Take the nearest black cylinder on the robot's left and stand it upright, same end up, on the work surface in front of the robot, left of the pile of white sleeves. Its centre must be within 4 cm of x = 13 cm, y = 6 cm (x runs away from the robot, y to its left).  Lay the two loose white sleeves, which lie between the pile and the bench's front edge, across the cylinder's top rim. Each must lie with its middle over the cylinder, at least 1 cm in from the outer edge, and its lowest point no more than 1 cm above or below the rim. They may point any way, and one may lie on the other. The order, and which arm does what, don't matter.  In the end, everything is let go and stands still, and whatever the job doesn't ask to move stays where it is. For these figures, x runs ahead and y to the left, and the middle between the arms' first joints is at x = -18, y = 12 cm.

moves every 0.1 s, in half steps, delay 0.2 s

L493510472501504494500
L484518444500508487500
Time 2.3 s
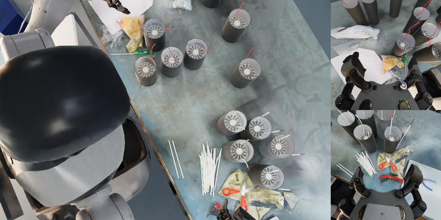C581 R563760206553560560576498435121e454746170 L458759405580560507510498400121e369742333

L472532414498510481500e452484415
L467538396498512477500e404442422
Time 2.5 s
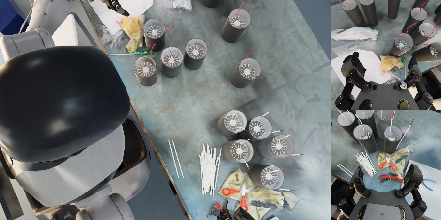C581 R563760206553560560576498435121e454746170 L457760399583556504506498400121e368742328

L461552377497516479500
L457556367498518477500
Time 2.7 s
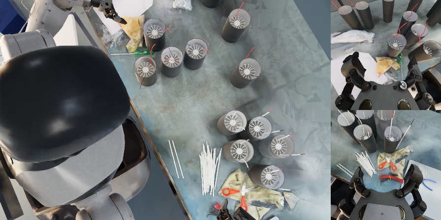C581 R563760206553560560576498435121e454746170 L455763391589546502503499400121e361739321

L456556355497520474500e429422444
L454558345496522471500e450438446
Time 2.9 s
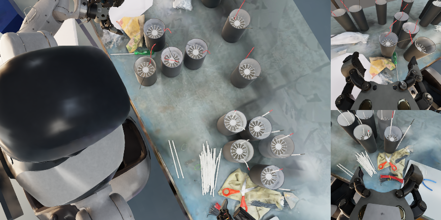C581 R563760206553560560576498435121e454746170 L452766381592539498498500400121e353732316

L465562349494522471500e466454464
L479564353494520471500e476466491
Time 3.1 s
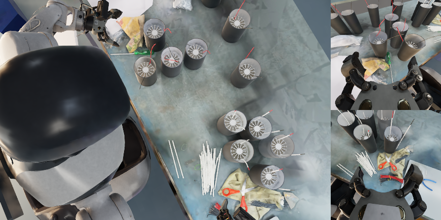C581 R563760206553560560576498435121e454746170 L449771369595531492492500400121e348727311

L505560381495516478500
L525554419494512488500
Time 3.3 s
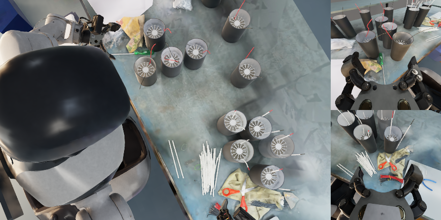C581 R563760206553560560576498435121e454746170 L447776356597520486486501401121e346724310

L539532463498504495500e511518527
L539526479e509514528
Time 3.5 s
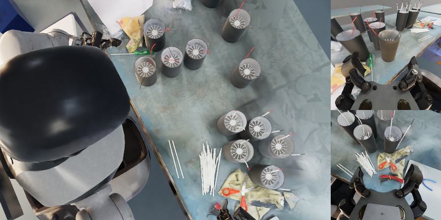C581 R563760206553560560576498435121e454746170 L449782347597515482481500402121e346724311

L521514488
L508504497
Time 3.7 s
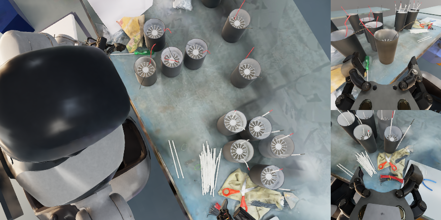C581 R563760206553560560576498435121e454746170 L453785345597515482481500402121e347726313

hold
hold
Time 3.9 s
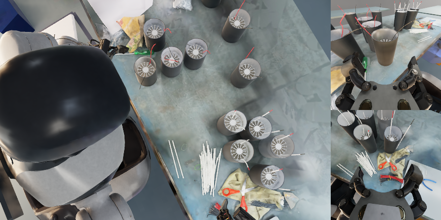C581 R563760206553560560576498435121e454746170 L454785344597515481481500402121e348726314

hold
L525518499
L549536494
L551534491
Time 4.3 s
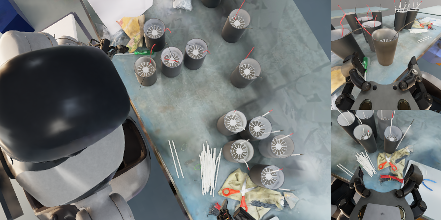C581 R563760206553560560576498435121e454746170 L455786344597515481481500402121e348727314

L553524490e530530516
L556518489e528528515
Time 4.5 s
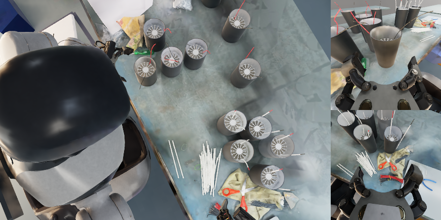C581 R563760206553560560576498435121e454746170 L461790344597515481481500402121e352732315

L548510487
L539506492
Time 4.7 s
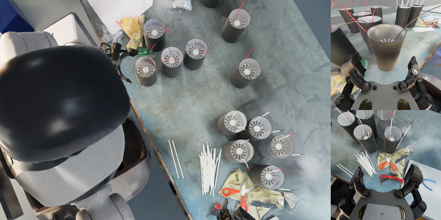C581 R563760206553560560576498435121e454746170 L465792343597516482481500402121e354734316

L534506494
L529506494
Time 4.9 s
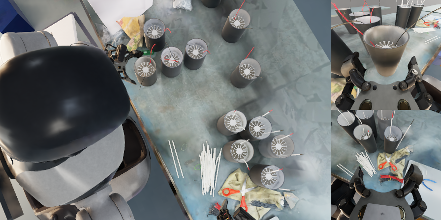C581 R563760206553560560576498435121e454746170 L471793342597515481481500402121e358736317

L519504493
L509502495501500498460
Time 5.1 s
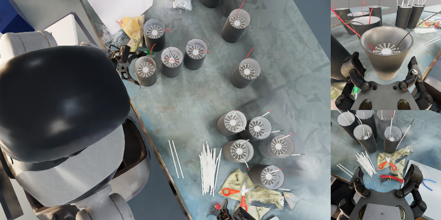C581 R563760206553560560576498435121e454746170 L474794342597515481481500402121e359738317

L501502498500500500460
L500502500500500500473
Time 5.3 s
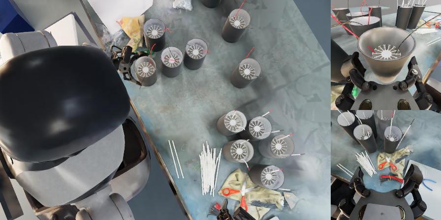C581 R563760206553560560576498435121e454746170 L475794341597515481481500402108e360738317

L500502500500500500485
L500502500500500500485
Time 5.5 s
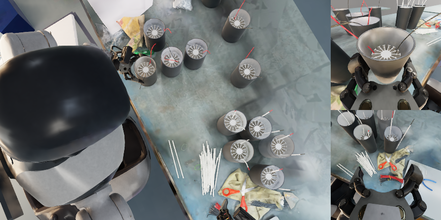C581 R563760206553560560576498435121e454746170 L475794341597515481481500402097e360739317

L500502500500500500485
L500484500
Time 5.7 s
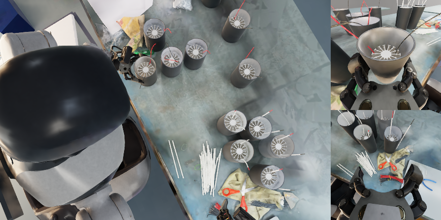C581 R563760206553560560576498435121e454746170 L475794341597514481481500402097e360739317

L500466500
L500468500
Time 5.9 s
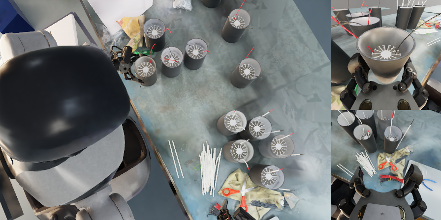C581 R563760206553560560576498435121e454746170 L475794341597515481481500402097e360738317

L503478499
L503490499
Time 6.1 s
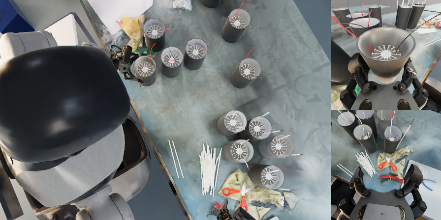C581 R563760206553560560576498435121e454746170 L474791341597516481481500402097e359737316

L502490501
L504488502
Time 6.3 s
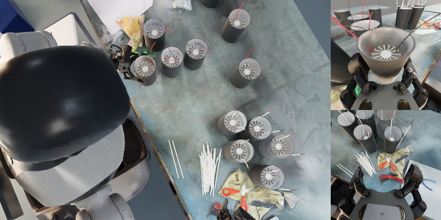C581 R563760206553560560576498435121e454746170 L474791341597516481481500402097e358737316

L504488502
L504490500
L504490500
L511484476
L518480453
L531476426499506497490
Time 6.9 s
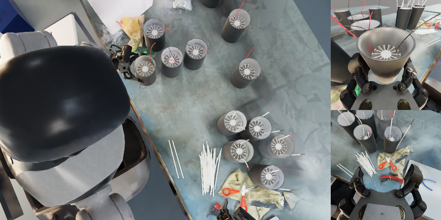C581 R563760206553560560576498435121e454746170 L475791340597516481481500402097e358737315

L541476413499510497490
L551476411498522495490
